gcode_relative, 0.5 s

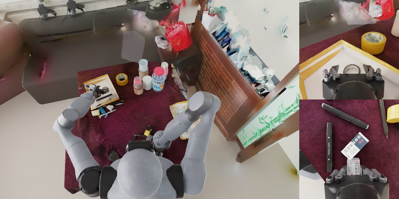R 240 -107 25, 0 0 -100, 91 -43 0, 33. L 814 336 68, 79 -20 -59, -30 -95 -8, 72. Camera -128 -25 1313, 54 -2 -84, -3 -100 0

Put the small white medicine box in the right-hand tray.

T1 G91 G1 X-0.7 Y0.1 Z8.3 A0.4 B0.0 C0.0 S21.9
T2 G91 G1 X-10.6 Y3.3 Z63.4 A0.0 B0.0 C0.0 S72.2
